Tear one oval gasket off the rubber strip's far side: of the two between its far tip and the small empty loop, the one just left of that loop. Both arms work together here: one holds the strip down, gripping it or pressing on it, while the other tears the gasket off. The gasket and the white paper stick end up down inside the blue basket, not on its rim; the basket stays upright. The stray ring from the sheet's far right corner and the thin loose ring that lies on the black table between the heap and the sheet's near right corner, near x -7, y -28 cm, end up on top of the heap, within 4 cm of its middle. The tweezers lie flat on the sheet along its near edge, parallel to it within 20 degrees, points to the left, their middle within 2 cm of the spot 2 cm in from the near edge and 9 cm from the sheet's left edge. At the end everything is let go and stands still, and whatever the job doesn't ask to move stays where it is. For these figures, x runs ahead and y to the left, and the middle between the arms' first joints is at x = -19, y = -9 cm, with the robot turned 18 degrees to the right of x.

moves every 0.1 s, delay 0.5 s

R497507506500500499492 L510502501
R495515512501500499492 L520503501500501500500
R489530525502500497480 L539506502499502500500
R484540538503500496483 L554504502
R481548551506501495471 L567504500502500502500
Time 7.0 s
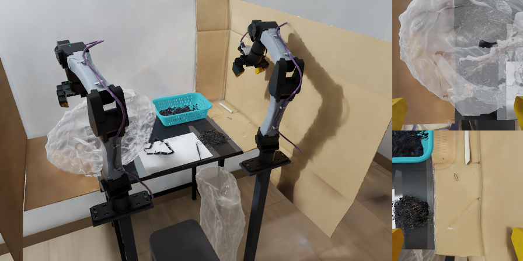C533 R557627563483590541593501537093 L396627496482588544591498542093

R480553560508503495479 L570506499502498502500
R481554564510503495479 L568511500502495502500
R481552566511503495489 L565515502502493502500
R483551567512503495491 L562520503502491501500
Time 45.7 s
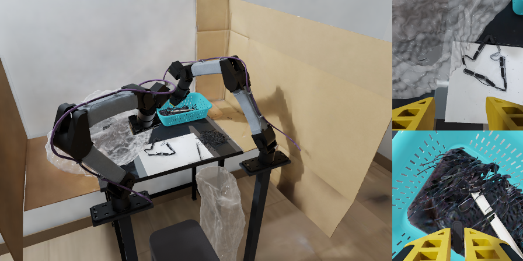C533 R473680588465588531555492583007 L446652492475578557586491550045

R510536498495498494493 L449462529504522505510
R509532498495499494493 L456461526507520507511
R507522498497499496493 L460459522510517509506
R503509498 L468460517511513511506
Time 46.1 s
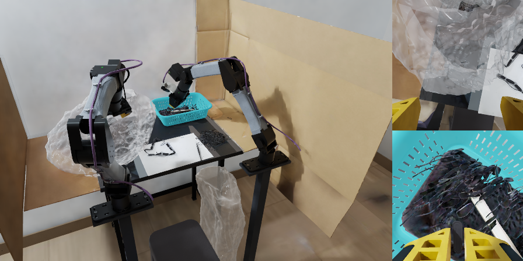C533 R472682590464588532554492584007 L420639486475587541580495559072

L473464515511510511500
R499497500 L481468513511508511500
R499498500 L484469511512505511500
R499497500 L487470510512504512500
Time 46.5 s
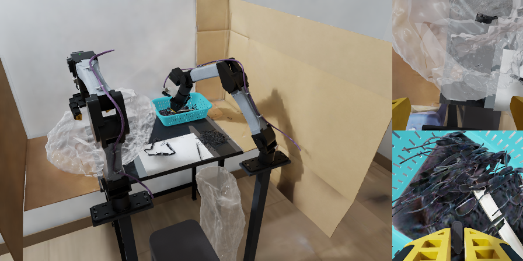C533 R474690589467590528553493584007 L404637491486593533586495551088

R499498500 L487470510513503512500
R499498500 L486470511513502512500
R499498500 L486470511513501512500
R499498500 L487473510512501512500
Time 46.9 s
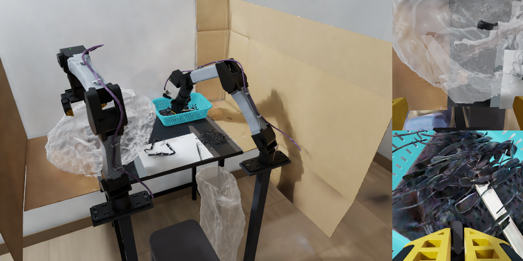C533 R475691589468591527553493585007 L399635493490594533589494545092

R499498500 L489479509510500510500
R499498500 L491484507508500508500
R499498500 L492488506506499506500
R499498500 L494493505504499504500
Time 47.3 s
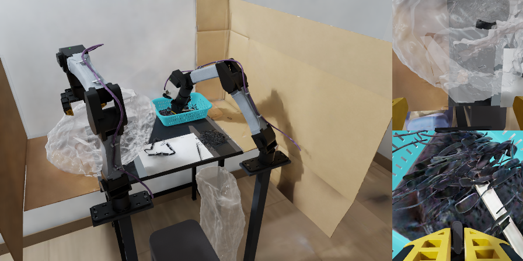C533 R475691589468591527552493585007 L399633493490593534590494542092

R500498500 L496498503
L497500501
L499501499
L499502498
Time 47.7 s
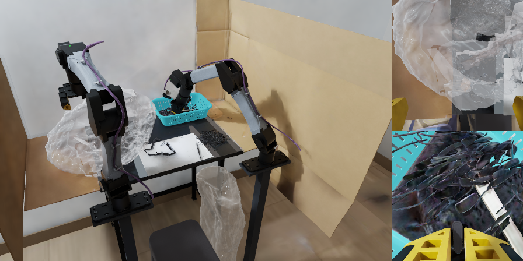C533 R475691589468591527552493585007 L397628495484589542591497541092

L500502498
L500502498
L500502498
L500502498
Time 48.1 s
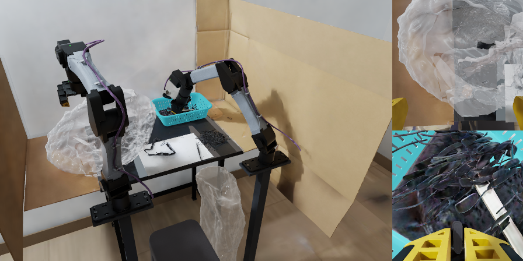C533 R475691589468591527552493585007 L396627496482588545591498541092

L500502498
L501502499
L501502499
L501502499
R500499500500500500515 L501502499
R500499500500500500515 L501502499
R500499500500500500512 L501502499
L501502499
L501502499
L501502499
R500490498 L501502499
R500481496 L501502499
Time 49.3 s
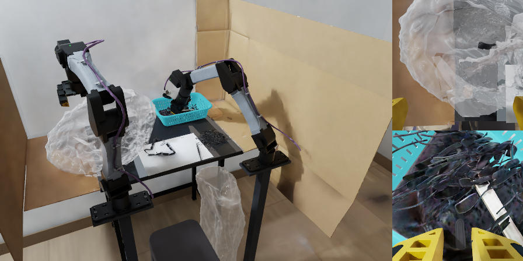C533 R475691589468591528552493585020 L396627496482588545591498541092

R502462490
R504444485
R506436465499498498500
R508439445497496496500
R514463426493493491500
R520488416490493487500
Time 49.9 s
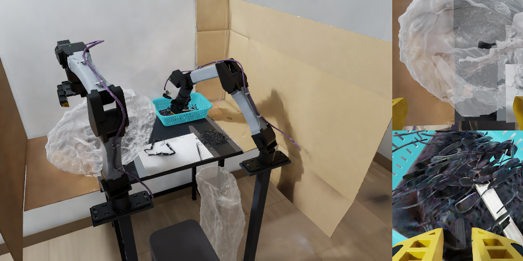C533 R476691588469591527552493585020 L396627496482588544591498541092

R526517417487493483500
R528531423487494481500
R524538440489495483500
R521539453492495485500
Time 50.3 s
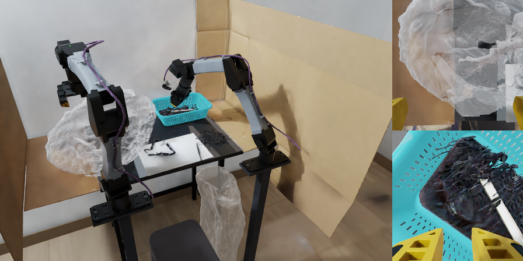C533 R475673580466590526549493587020 L396627496482588544591498541092

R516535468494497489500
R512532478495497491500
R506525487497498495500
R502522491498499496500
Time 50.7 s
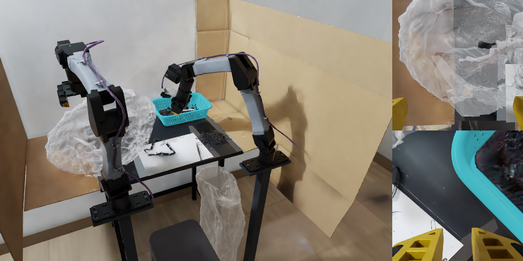C533 R479676555475596513538497592020 L396627496482588544591498541092

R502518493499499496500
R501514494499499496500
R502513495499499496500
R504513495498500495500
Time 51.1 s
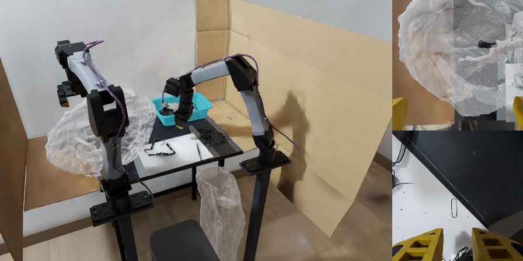C533 R484686544485599506533500594020 L396627496482588544591498541092

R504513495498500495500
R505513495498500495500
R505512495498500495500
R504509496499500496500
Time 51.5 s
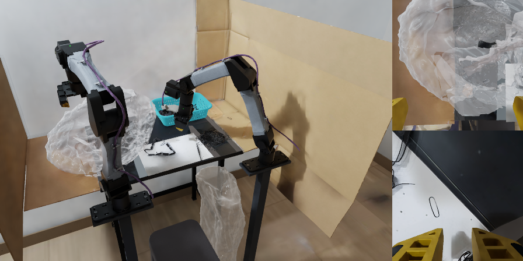C533 R484687544485599506533499595020 L396627496482588544591498541092

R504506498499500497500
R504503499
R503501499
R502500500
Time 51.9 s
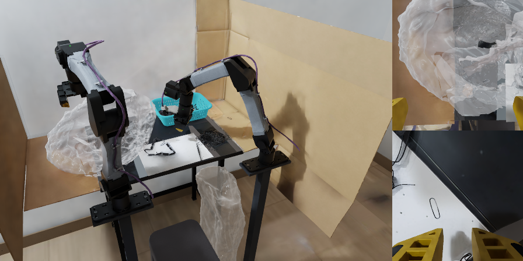C533 R484689543486599505532500595020 L396627496482588544591498541092

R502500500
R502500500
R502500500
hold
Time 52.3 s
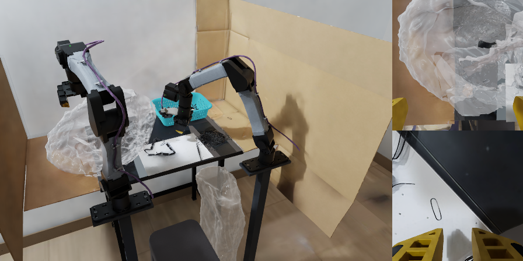C533 R484690542487599504532500595020 L396627496482588544591498541092

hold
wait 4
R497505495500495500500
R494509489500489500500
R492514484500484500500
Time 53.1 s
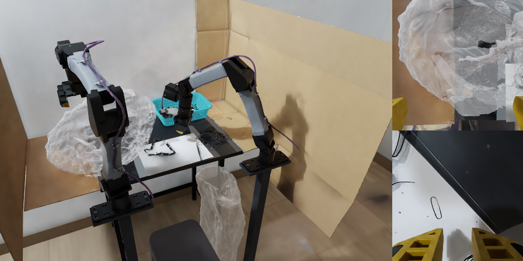C533 R484690542488599504532500595020 L396627496482588544591498541092

R489517481500480501500
R489516486501483502500
R488514493501487504500
R488509497501492505500
R487504499501494505500
R488501499501495505500
R488500499501496505500
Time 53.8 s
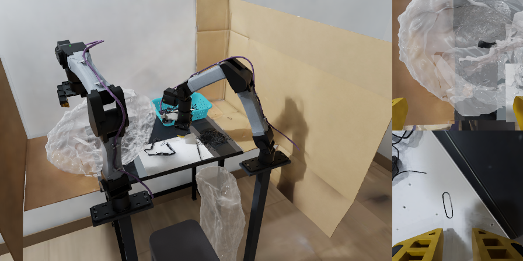C533 R485695538492600502521500598020 L396627496482588544591498541092

R489500499501496505500
R490501498500496504500
R492501498500497504500
R494501498500498503500
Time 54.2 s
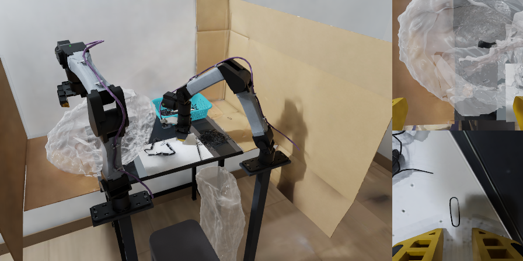C533 R485698537492600501516500599020 L396627496482588544591498541092

R496504499
R497507499
R498509499
R499511499
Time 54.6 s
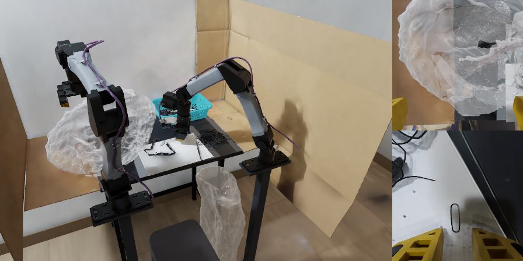C533 R483698537490599502514499599020 L396627496482588544591498541092

R499511499
R499510499
R499510499
R499510499
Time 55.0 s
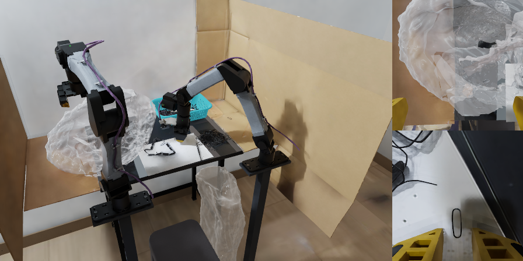C533 R483699537489599502513499599020 L396627496482588544591498541092

R499510499
R499510499
R499510499
R499510499
R499510499
R499510499
R499510499
R499510499
R499510499
R498510499499499500479
R497510499499499500479
R498510500499500500492
R499510500499500499495
R499510500499500499495
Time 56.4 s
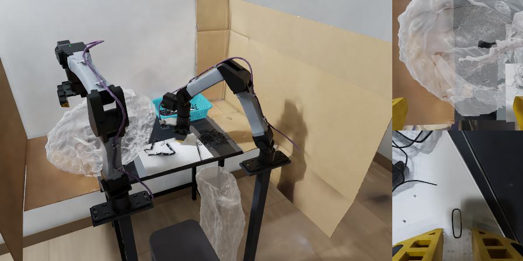C533 R483699537489599502513499599020 L396627496482588544591498541092

R499509500499500500495
R499500500
R500490499
R506477501499501499495
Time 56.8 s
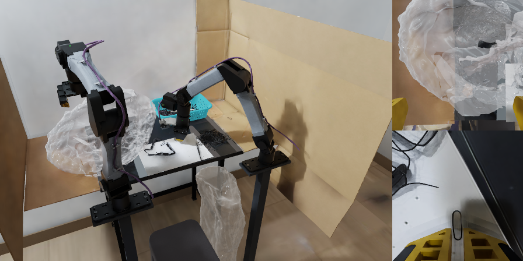C533 R482699537488599502513499599006 L396627496482588544591498541092

R512465502499502498495
R532453505499504495495
R550441509499507494495
R568445514500509494495
R582458516500510493495
R585479511499508490495
R578489507498506489495
R561494506500504492495
R550495506501502495495
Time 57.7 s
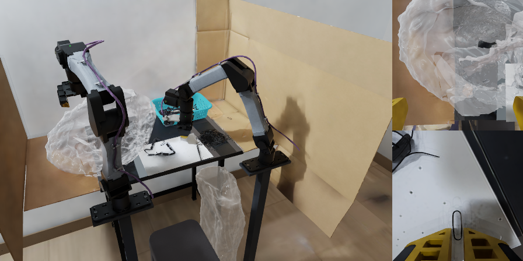C533 R491689538491600501517501599006 L396627496482588544591498541092

R538496505502501497495
R528496506503500499495
R516493507504499500495
R508490507505500501495
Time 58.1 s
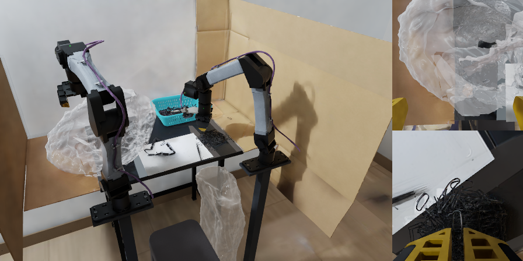C533 R512688541499600498525502597006 L396627496482588544591498541092

R507489507504501500495
R507489506504501500495
R507488506504501500495
R507488506504501500495
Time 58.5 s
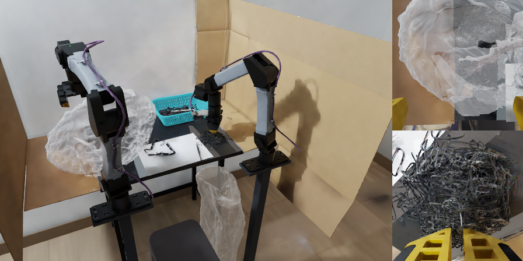C533 R523690541503600495526504596006 L396627496482588544591498541092

R506489505503501500495
R504492502
R503496499
R502498498
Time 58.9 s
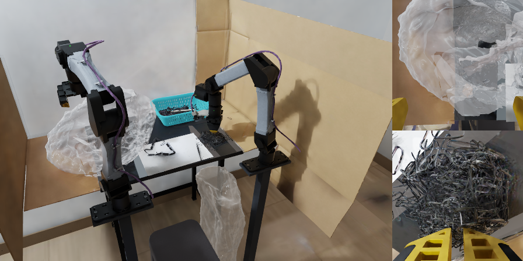C533 R523690541503600496525503597006 L396627496482588544591498541092

R502498498
R500498499
R499498500
R498498501
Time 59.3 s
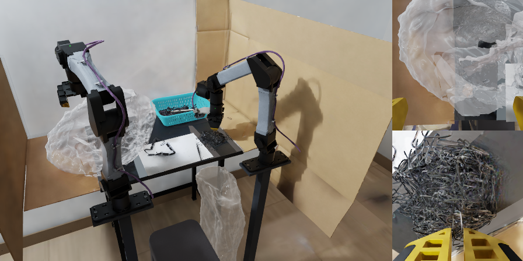C533 R524688543502600500526500597006 L396627496482588544591498541092

R498498502
R498498502
R498498502
R498499502
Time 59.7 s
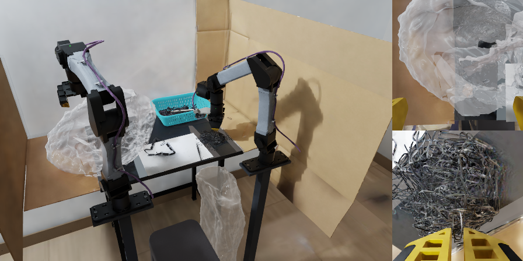C533 R525688542503600499526500597006 L396627496482588544591498541092

R498499501
hold
hold
hold
hold
